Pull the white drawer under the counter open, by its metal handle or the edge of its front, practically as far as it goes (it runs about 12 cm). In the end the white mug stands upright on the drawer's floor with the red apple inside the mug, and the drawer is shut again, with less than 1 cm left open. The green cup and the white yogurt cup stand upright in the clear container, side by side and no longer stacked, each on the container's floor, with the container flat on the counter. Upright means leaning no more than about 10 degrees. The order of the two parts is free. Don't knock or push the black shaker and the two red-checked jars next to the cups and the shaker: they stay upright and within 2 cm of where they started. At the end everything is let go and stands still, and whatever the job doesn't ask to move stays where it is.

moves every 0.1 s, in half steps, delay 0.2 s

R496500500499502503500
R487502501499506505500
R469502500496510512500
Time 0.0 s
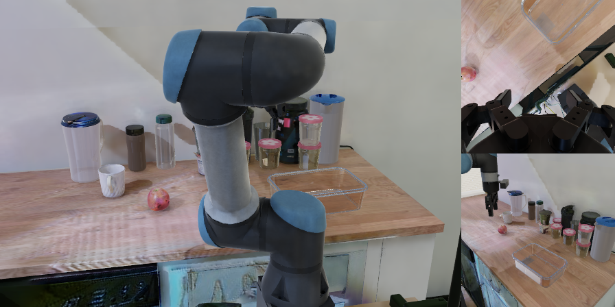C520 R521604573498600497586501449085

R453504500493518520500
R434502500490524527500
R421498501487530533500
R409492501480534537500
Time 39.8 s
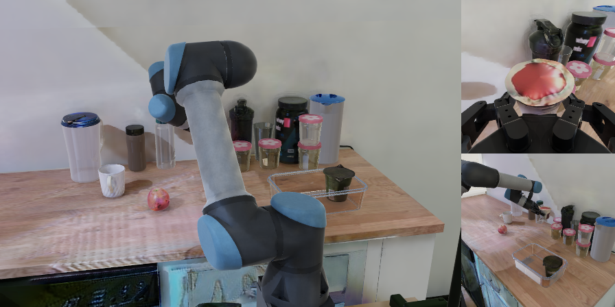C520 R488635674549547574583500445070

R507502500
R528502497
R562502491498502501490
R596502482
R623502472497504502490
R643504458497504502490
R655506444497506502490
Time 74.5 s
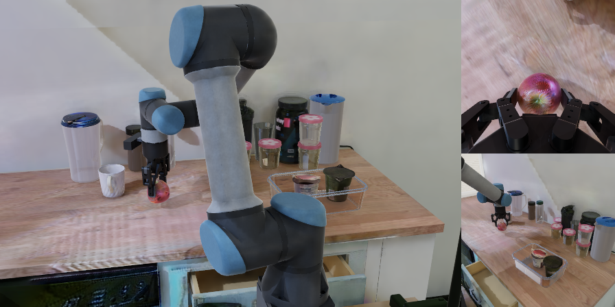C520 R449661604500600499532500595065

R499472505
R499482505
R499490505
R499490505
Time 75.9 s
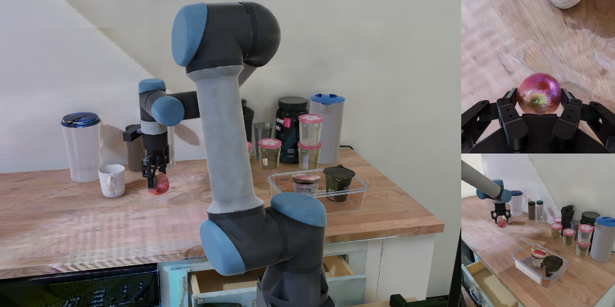C520 R447655606500600501529500596065

R416464567497440499490
R405460571498432501490
R397458569500426500490
R394460564500426500490
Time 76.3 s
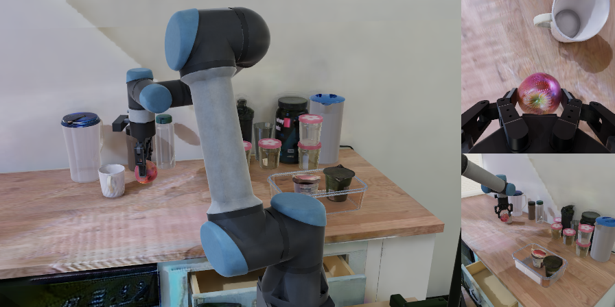C520 R434648617500600500496500600065

R396464553499428498490
R406468545499434498490
R421474531499442498490
R438484521499454498490
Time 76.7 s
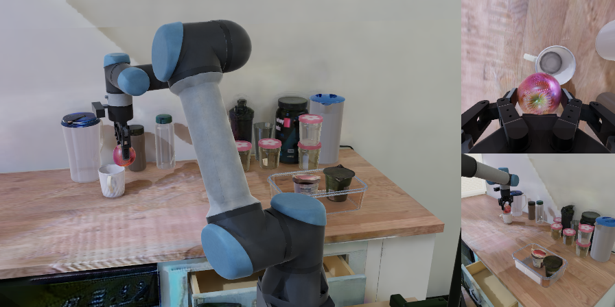C520 R416639628500600500453500588065

R460494510499470498490
R481504504499486498490
R495508499
R498510497
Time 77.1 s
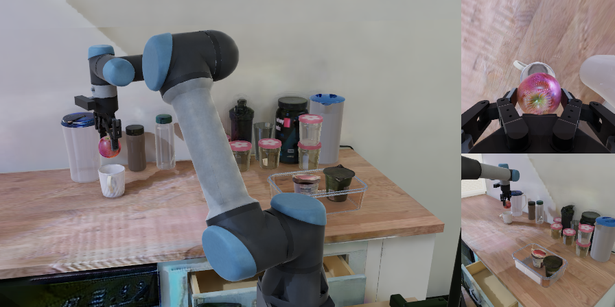C520 R408636632500600501435499576065

R498510497
R499510498
R499506498
R499504498
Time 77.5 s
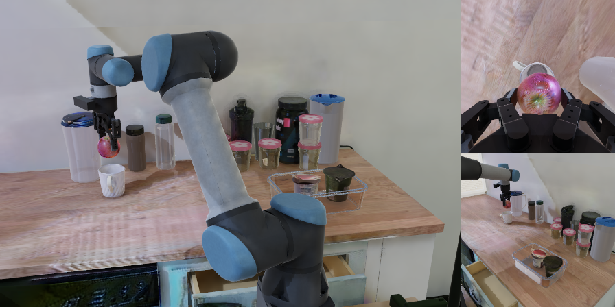C520 R408636631500600500435500576065

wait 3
R502510499500496500490
R503520498500492500490
R505530497500490500490
R505530497500490500490
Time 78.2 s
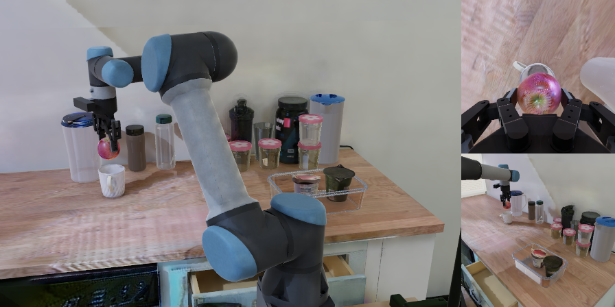C520 R408638631500600500433500574065

R503532498500492500490
R504532500
R503532501
R503532501
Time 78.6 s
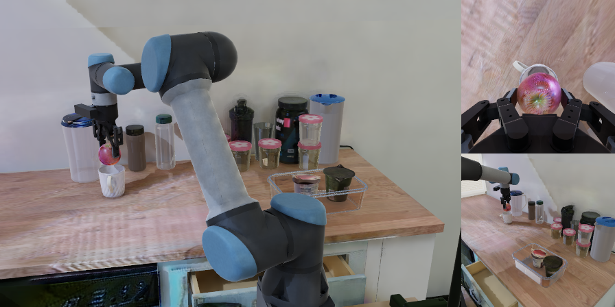C520 R408643631500600500429500571065

R503530501
R503530498
R503522498
R503522501
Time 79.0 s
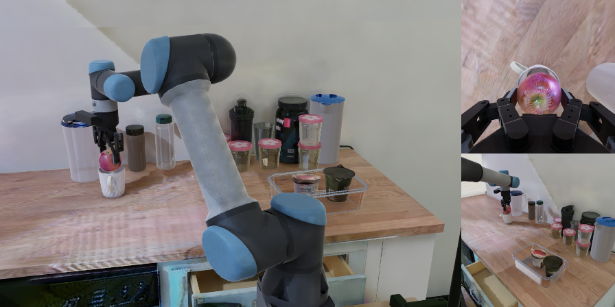C520 R408647631500600500429500571065

R503520501
R503518501
R502516499
R503514501
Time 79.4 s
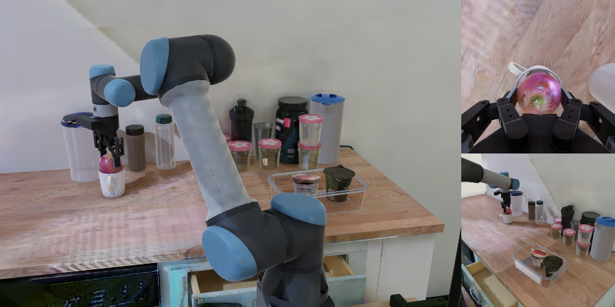C520 R408651631500600500429500571065

R503512501
R503506501
R502504499498500501520
R502504499498500501520
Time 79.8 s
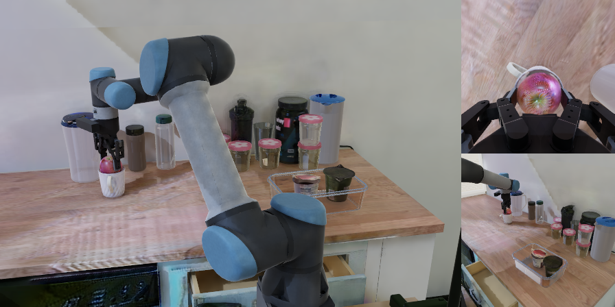C520 R408652631500600500429500571065

R502502499500500500520
R503502501500500500514
hold
hold
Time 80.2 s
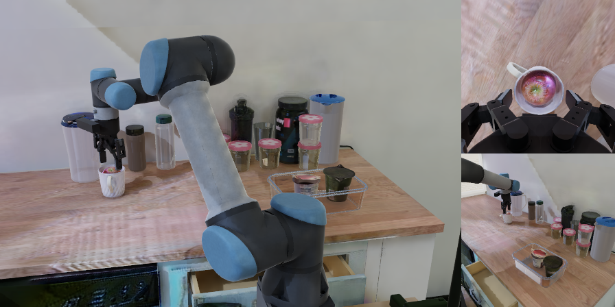C520 R408653631500600500429500571085

hold
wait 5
R504498502496498500500
R506498506491498501500
R509496507488498503500
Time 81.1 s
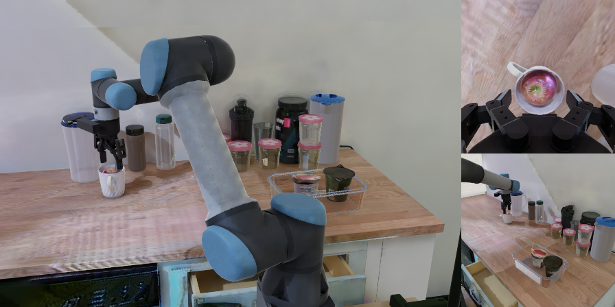C520 R409653631500600499429500571085

R507498508488500503500
R507498508490500503500
R505500509492500502500
R505500509492500502500
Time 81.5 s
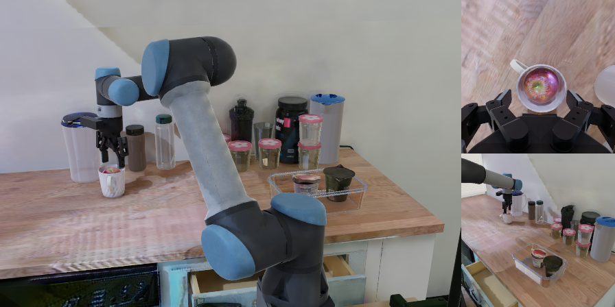C520 R410652631499600492429505570085

R504500507492500502500
R504500507492500502500
R504500507494500501500
R502500508
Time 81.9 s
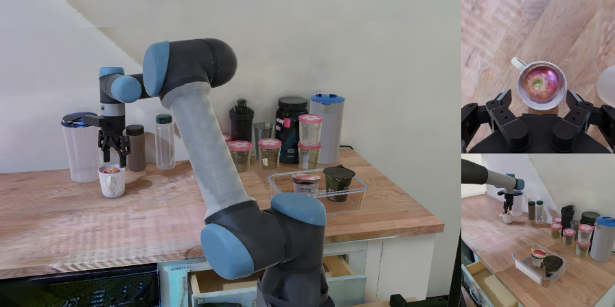C520 R411652632497599487429507570085

R501500506496500500500
R503500505
R504500507494500501500
R504500507494500501500
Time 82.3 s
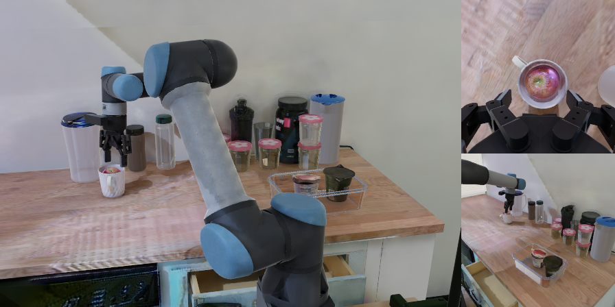C520 R412652633497599484429509569085

R502500508492500502500
R503500505494498501500
R504500507495498503500
R504500507494500501500
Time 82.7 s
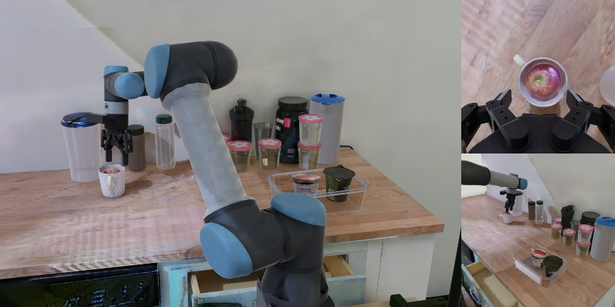C520 R412652633496598481428511569085

R501500506
R500500504
hold
hold
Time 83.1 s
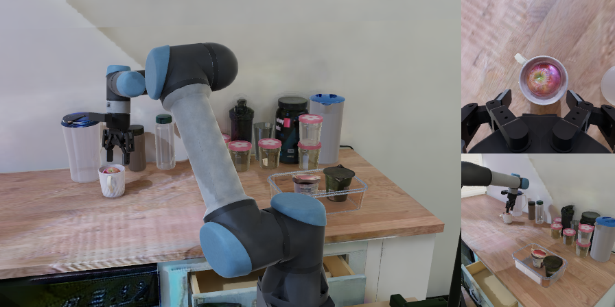C520 R413652634496597477428513569085

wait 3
R501508502500506500500
R504514502500514500500
R503524501500512500500
R502526499500506500500
R501528497
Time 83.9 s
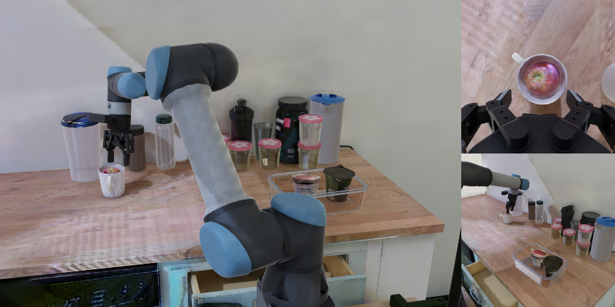C520 R413654634494597478432513573085

R501530497
R492524491
R487518487
R487510487
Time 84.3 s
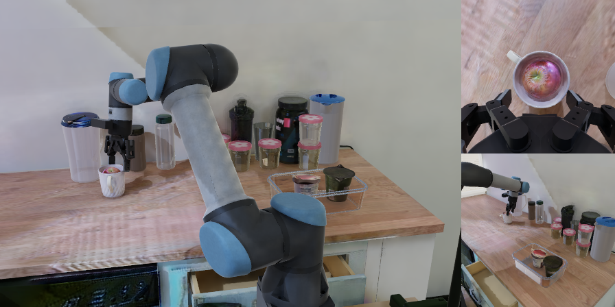C520 R413659634494597478432512573085

R490508487
R487504487
R485502483
R485502483
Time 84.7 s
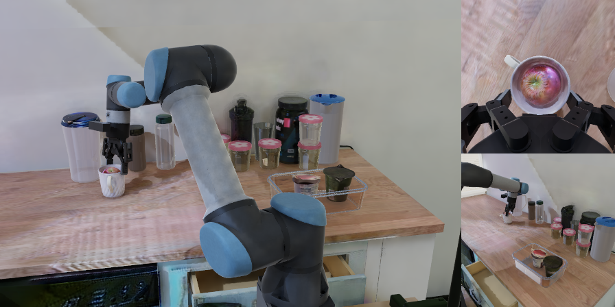C520 R411659632494597478432512573085

R491502489
R489500490
R489500490
R489500490
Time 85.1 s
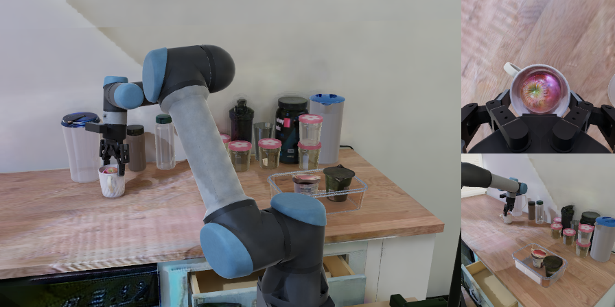C520 R409660631494597478433512573085

R494500494
R497500495
R498500497500500500460
R498500497500500500460
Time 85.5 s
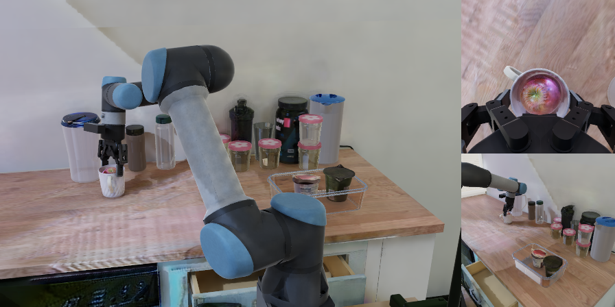C520 R408660630494597478432513573085

R499498498500500500460
R499498498500500500460
R499500498500500500460
R499500498500500500460
